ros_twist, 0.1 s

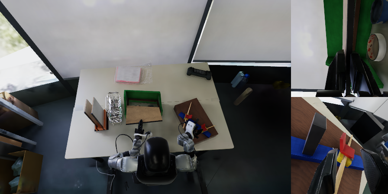R 228 -313 122, 49 -83 -28, -64 -56 53, 31. L 301 78 106, 98 -20 2, 1 -1 -100, 6. Camera -99 42 1175, 49 0 -87, -3 -100 -2

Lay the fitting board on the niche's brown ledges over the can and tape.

right_twist: {linear: {x: 0.000, y: 0.000, z: 0.000}, angular: {x: 0.00, y: 0.00, z: 0.00}}
right_gripper: {position: 0.030}
left_twist: {linear: {x: 0.016, y: -0.006, z: -0.061}, angular: {x: 0.00, y: -0.06, z: -0.04}}
left_gripper: {position: 0.000}
